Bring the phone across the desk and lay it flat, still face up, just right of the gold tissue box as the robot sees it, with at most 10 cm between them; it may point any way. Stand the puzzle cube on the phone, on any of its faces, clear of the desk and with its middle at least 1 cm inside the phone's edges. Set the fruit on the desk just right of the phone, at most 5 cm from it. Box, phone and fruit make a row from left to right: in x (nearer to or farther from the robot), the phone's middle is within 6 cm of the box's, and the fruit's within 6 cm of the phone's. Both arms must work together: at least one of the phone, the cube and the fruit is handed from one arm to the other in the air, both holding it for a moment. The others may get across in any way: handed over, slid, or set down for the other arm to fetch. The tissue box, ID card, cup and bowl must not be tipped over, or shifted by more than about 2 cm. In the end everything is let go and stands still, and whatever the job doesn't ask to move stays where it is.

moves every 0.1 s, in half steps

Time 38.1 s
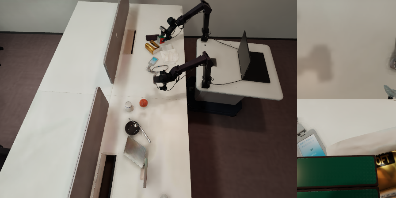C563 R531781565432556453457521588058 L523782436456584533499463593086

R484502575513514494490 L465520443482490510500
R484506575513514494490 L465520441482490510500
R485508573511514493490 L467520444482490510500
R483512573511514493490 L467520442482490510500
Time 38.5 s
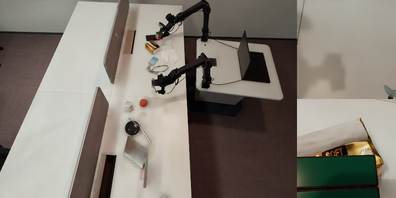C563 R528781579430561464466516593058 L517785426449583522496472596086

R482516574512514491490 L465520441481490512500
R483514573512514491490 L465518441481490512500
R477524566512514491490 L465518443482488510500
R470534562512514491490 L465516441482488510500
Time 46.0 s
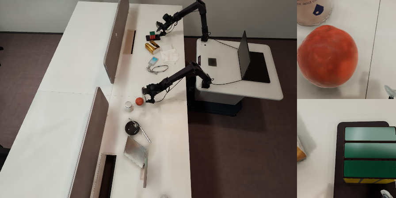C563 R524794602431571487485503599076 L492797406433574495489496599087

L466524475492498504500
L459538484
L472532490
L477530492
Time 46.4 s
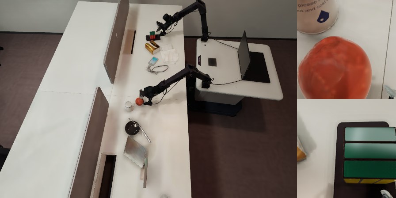C563 R524794602431571487485503599076 L486802403433574494488498599087

L471524492
L471528492
L481526493
L485522495
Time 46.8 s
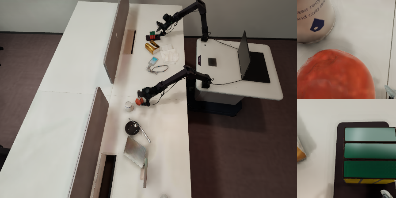C563 R524794602431571487485503599076 L482805403433574494489498599087

L486518493
L487520493
L489520494
L491516495
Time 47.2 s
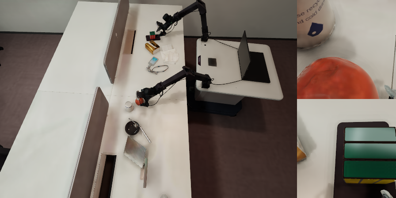C563 R524794602431571487485503599076 L480808403432573494489499599087

L489516494
L489518494
L493516495498498499460
L499512497498498499460
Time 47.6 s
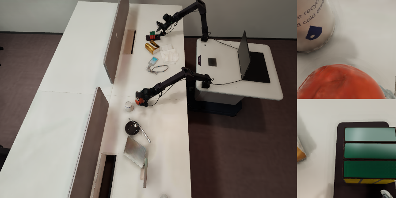C563 R524794602431571487485503599076 L478809403432573493489499599073

L499508496498498499460
L499508496500498500460
L499508496500498500460
L499508496500498500460
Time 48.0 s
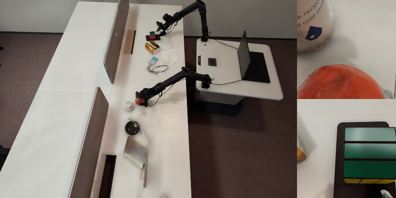C563 R524794602431571487485503599076 L478809403432573493489499599072

L499508496
L501508498
L501506498
L503506499
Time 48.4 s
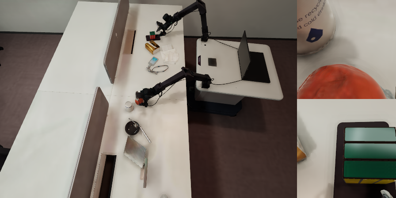C563 R524794602431571487485503599076 L478809403431572493489499599072

L503506499
L503506499
L502506501
L503506499
L502504501
L502504501
L502504501
L502504501
L502504501
L503504499
hold
R508496477497496503500 L509478510
R516490455494490506500 L518456521
R519488439491486507505 L530446536505502493490
R519488439489488507505 L529434544508506496490
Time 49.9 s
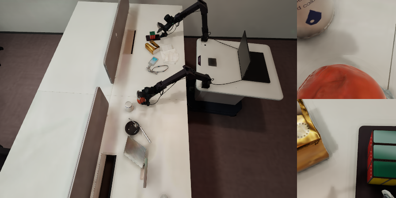C563 R527792593429568480478506597079 L483807405436577493487498599072

R519488441489488507500 L530436555513510498490
R519488441489488507500 L533446562518514496490
R519488441491488507500 L536456566522514493490
R519488441491488507500 L540458567522514493490
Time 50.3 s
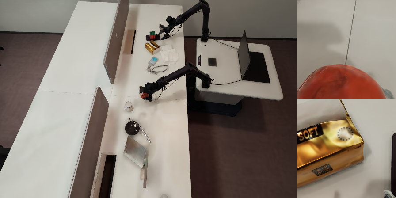C563 R530789582428563471470510595081 L491802416442581506493488599072

R519488441489488507500 L539456564521514495490
R520488441489488507500 L539454564521514495490
R520488441489488507500 L538454566522514493490
R519488441489488507500 L540456567522514493490
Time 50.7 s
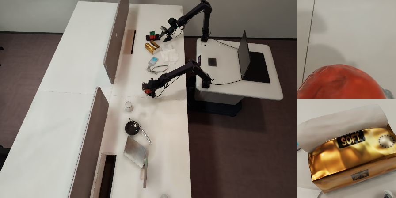C563 R534787570429558461462514591081 L499798427449584520498476597072

R519488441489490507505 L542458568523514493490
R520488441491490507505 L542458568523514493490
R520488441491488507500 L542458568523514493490
R519488441491488507500 L544456568523514493490
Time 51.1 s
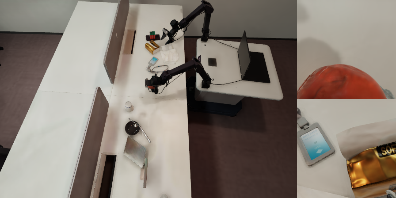C563 R538784559429552452454517587085 L508794437458584534502464593072

R519488441489488507500 L544456568523514493490
R520488441489488507500 L544458568523514493490
R520488443489488507500 L544458568524514491490
R520488443489488507500 L544458568524514491490
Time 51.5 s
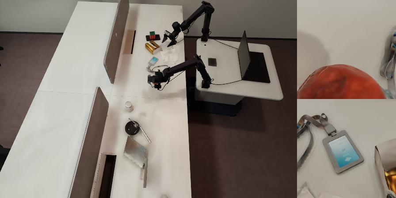C563 R541781547432546443446520582085 L516791449468582547505452588072

R520486441489488507500 L546458569524514491490
R520488441491488507500 L546458569523516493490
R519490441491488507500 L546458567523516493490
R518492443489490507500 L546458567525514494490
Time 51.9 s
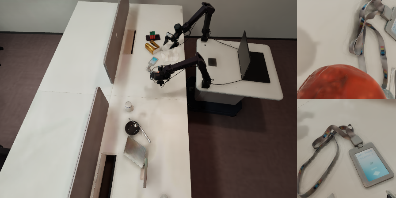C563 R545777536434538435438522575085 L525787460479578559506441581072

R520496443490490505500 L546458567526514492490
R520496443492488506500 L546458567526514492490
R518494443492488506500 L546458567526514492490
R518494443492488506500 L546458567526514492490
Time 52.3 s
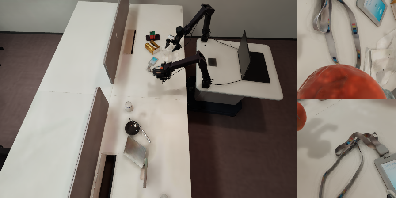C563 R549776524439532428431523569085 L534783471490571569506431572072

R519488441489488507500 L546456567526514492490
R517488440489488507500 L548456568526512492490
R516488442489490507500 L547458565526512492490
R513490450491492507500 L541460559523510493490
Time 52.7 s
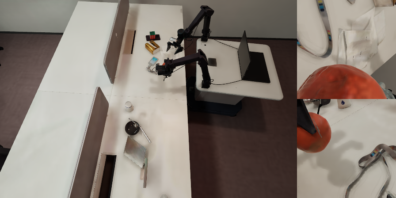C563 R553773513444525421425524561085 L542780482500563578505422563072

R511494463494494506500 L529464544520508496490
R505496472494494504500 L524464536518506498490
R504498476495496502500 L522466533518506498490
R506498477496496501500 L521468531515504499490
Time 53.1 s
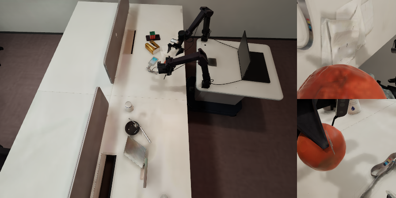C563 R554772507446521418422524558085 L546778487506557582504418557072

R505500479497496501500 L518468527515504501490
R501500484 L512470521513502500490
R501502490497498501500 L509472518512502502490
R501504490 L510472518513502500490
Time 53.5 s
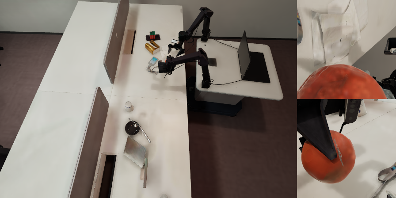C563 R555771505448519417420524556085 L548777490508555583504416555072

R502504488497498501500 L512472521513502500490
R503504486 L512470521513502500490
R501502490 L509472518510502501490
R499504496 L504472512510500501490
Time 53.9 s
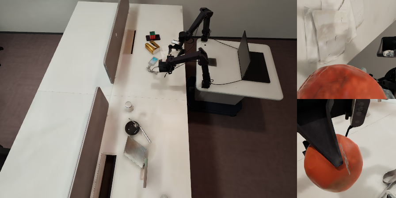C563 R556771503449518416419524554085 L550777492510553584503415553072

R499504497 L504474508509500503490
R498504499 L502474507509500503490
R498504499 L502476507508500503490
R496506499 L502474507508500503490
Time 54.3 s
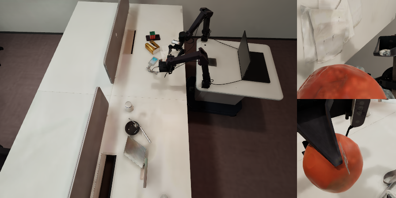C563 R556771502449518416419524554085 L550775492510551585503414551072

R498504499 L501480504505500504490
L499488504
L499494502
hold
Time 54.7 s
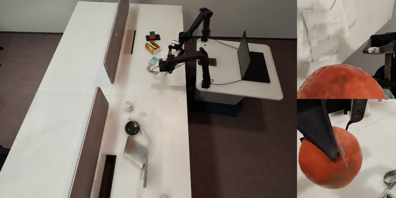C563 R556771502449518416420524554085 L550773493509550586504413550072

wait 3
R495502477
R489502454
R481508445
R474514448
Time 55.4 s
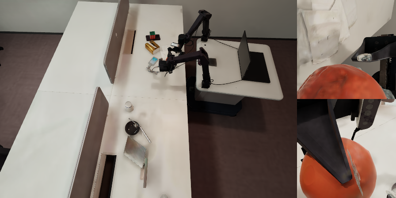C563 R553771494449517416419523554085 L550773493509550586504413550072

R470516458
R473514461
R483510471
R490508482
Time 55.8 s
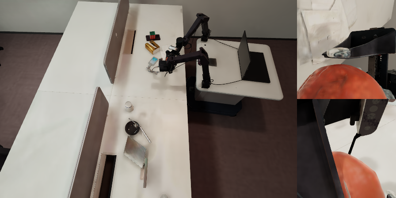C563 R549773487449517416419524554085 L550773493509550586504413550072

R494506494501500498460
R496504499500500500460
R500504500500500500460
R500502500501500498460
